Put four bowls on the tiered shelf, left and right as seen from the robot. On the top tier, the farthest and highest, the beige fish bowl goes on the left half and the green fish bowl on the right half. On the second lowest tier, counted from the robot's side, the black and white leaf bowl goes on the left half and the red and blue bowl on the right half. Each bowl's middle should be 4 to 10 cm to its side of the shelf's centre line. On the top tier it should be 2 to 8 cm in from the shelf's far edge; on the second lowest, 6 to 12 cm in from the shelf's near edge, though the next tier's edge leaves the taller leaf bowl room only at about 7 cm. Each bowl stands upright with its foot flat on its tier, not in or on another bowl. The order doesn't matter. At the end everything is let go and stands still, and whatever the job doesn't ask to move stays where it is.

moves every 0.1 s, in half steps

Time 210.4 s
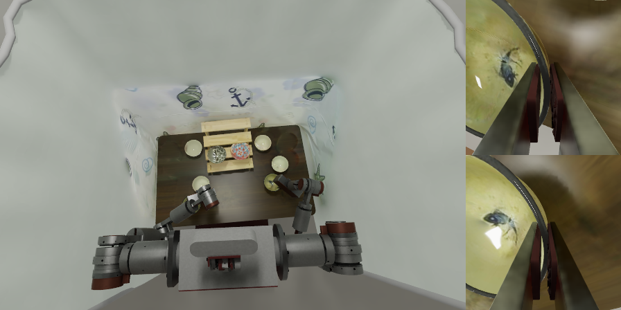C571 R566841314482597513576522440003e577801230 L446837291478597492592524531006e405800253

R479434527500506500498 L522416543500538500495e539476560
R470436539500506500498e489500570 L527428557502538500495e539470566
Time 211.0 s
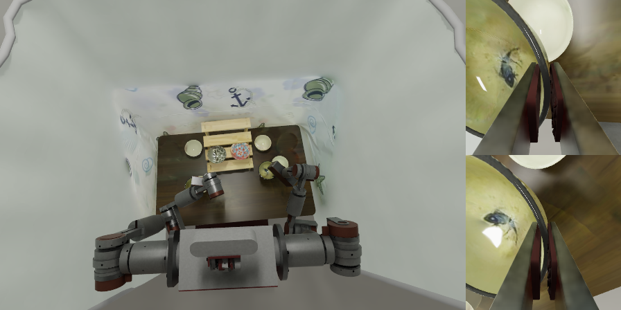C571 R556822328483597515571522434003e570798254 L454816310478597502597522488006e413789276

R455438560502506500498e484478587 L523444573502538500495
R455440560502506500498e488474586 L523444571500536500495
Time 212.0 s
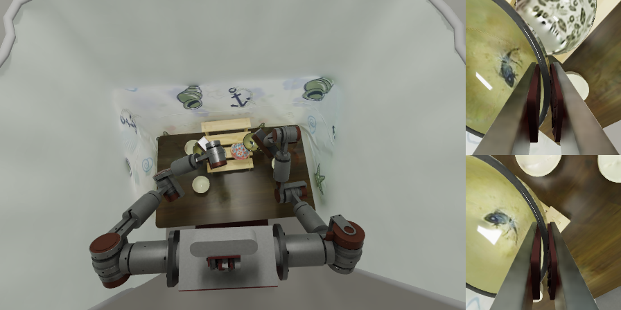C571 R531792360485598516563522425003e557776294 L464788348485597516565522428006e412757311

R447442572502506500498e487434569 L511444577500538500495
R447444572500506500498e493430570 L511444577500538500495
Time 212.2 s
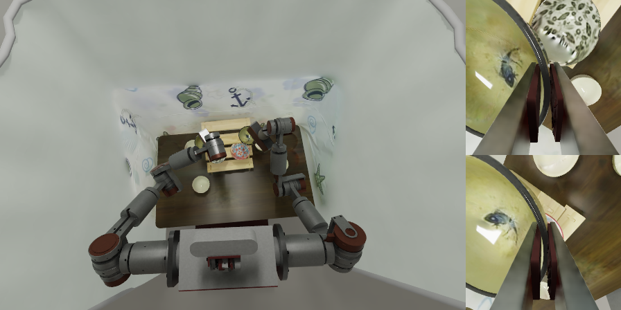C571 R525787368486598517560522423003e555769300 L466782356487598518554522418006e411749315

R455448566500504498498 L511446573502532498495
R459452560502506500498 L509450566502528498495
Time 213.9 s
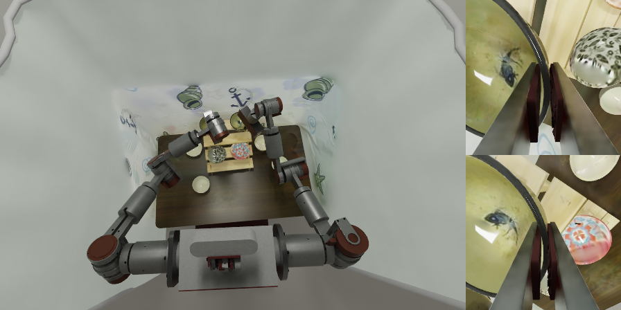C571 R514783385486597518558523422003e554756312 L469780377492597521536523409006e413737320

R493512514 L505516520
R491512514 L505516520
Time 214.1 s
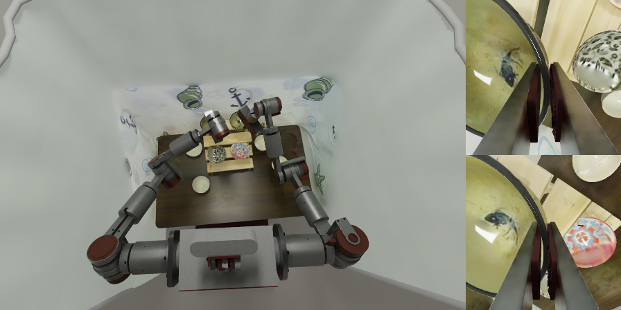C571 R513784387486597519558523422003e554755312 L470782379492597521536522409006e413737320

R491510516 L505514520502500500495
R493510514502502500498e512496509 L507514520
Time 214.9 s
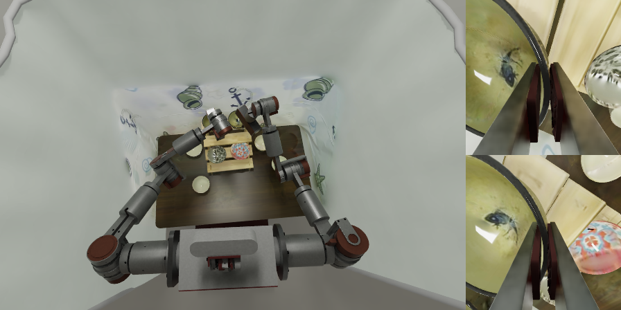C571 R511787390486597520557525422003e556755313 L471787385492597522536523410006e416736320

R500508500 L500508500
R500504500500500498524 L500506500500500500522
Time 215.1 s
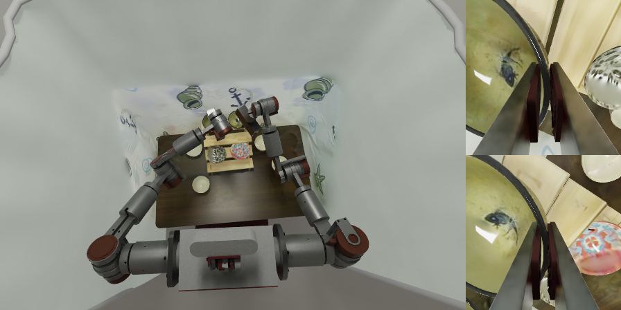C571 R511788390486597520557524422009e556755313 L471788385492597522536523410011e416736320

R500502500500500498524 L500502500500500500522e502512496
R500500500500500500512e510500504 L500502500500500500510e502510496
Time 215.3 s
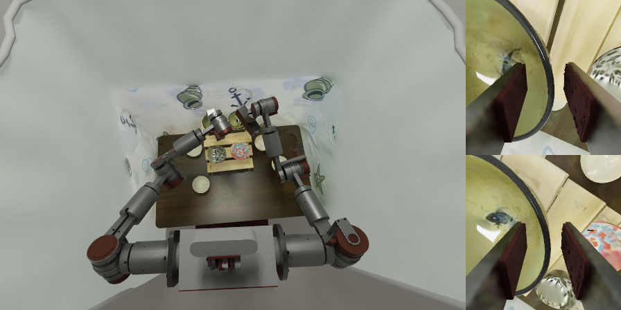C571 R511788390487597520557524422026e556755313 L471788385492597522536524410027e416737319

Re510500504
R504486498500500500512 L502486496500500500512
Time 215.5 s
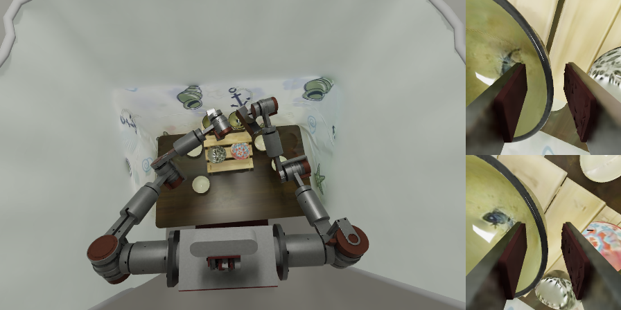C571 R511789389487597520557524422030e557755313 L471788385492597522536524410031e416737319

R504472494500500500512 L502472494500500500512
R506452490500500500508 L503452488500500500508
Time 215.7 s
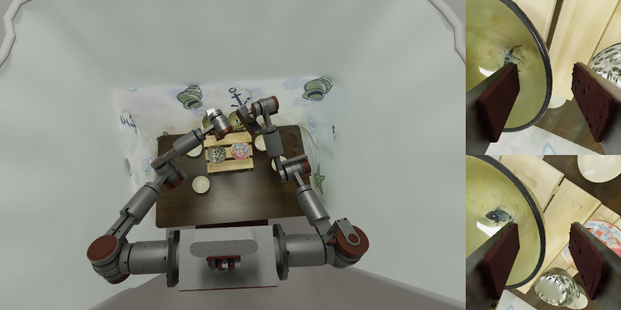C571 R512785389487597519558523422039e557754314 L471785384491597522536524410040e417735320

R509436488 L505436484
R523440471 L514440465
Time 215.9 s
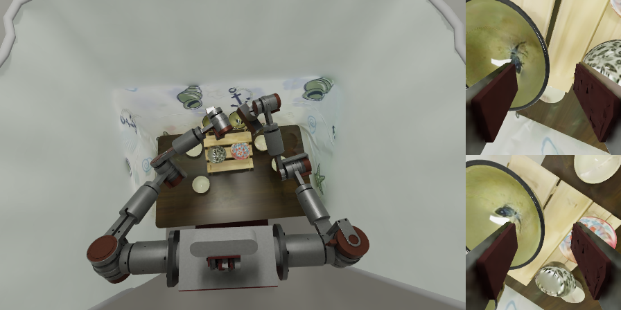C571 R514778387487597520558524422041e557753315 L472778382491597522536524410042e417733320

R538450456 L520448447
R542456452500500500529 L521456439500502500528
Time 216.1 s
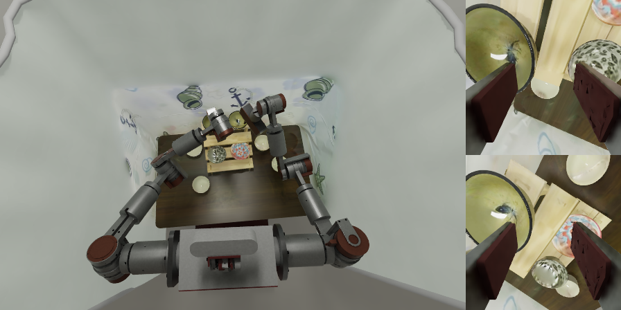C571 R517773383487597520557524422041e558753316 L474774377492597522536524410042e418733320

R540460452500500500529 L521458441500502500528
R523478473500498500511 L512478466500500500511
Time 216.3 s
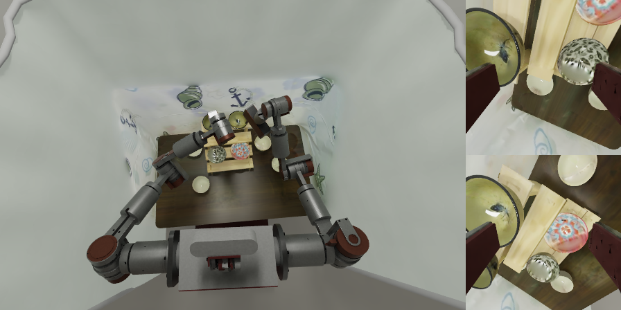C571 R521768378487597521557524422070e560754316 L476768370492597522536524410070e419733320

R506496492 L504494490
hold
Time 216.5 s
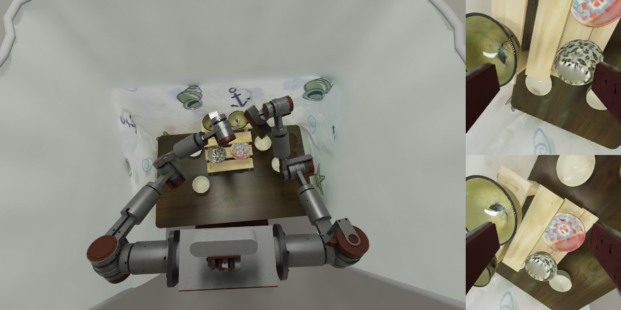C571 R522768377487597520558524422070e560754316 L477768369492597523535524410070e420733319

hold
hold
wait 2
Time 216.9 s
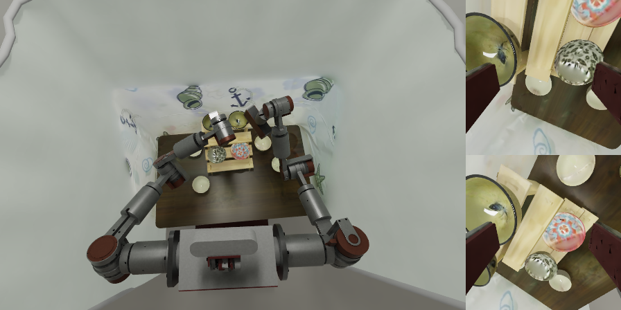C571 R522768377487597520558524422070e560754316 L477768369492597522535524410070e420733319

hold
hold
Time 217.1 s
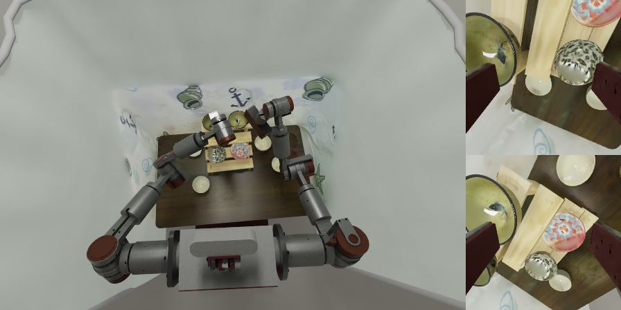C571 R522768377487597520558524422070e560754316 L477768369492597522535524410070e420733319

hold
hold
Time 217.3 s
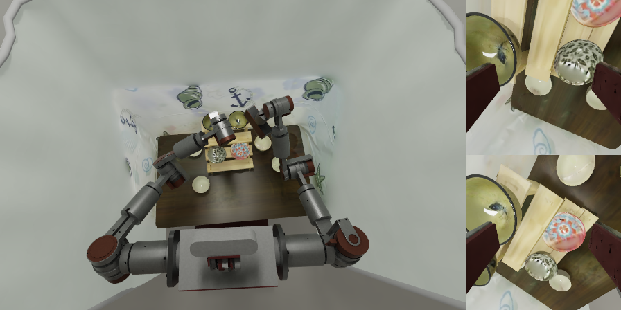C571 R522768377487597520558524422070e560754316 L477768369492597522535524410070e420733319

hold
hold
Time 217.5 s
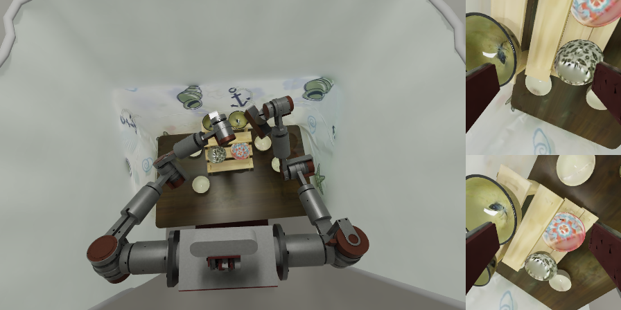C571 R522768377487597520558524422070e560754316 L477768369492597522535524410070e420733319

hold
hold
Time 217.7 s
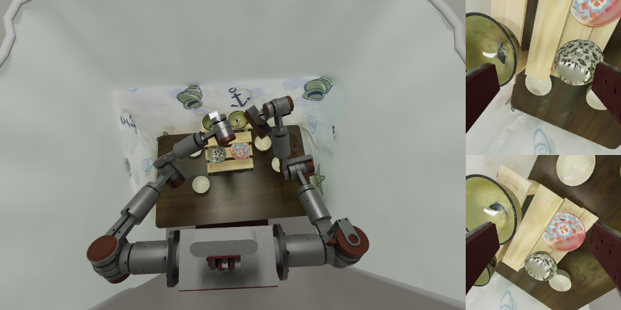C571 R522768377487597520558524422070e560754316 L477768369492597522535524410070e420733319

hold
hold
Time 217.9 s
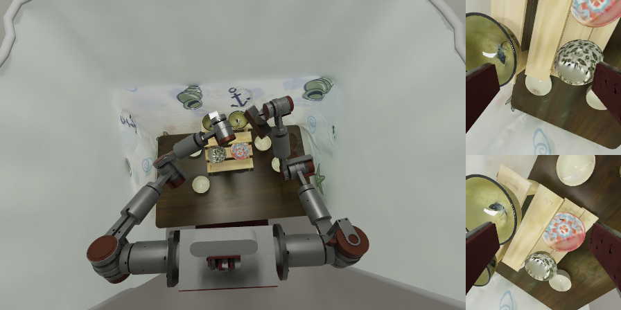C571 R522768377487597520558524422070e560754316 L477768369492597522535524410070e420733319

done
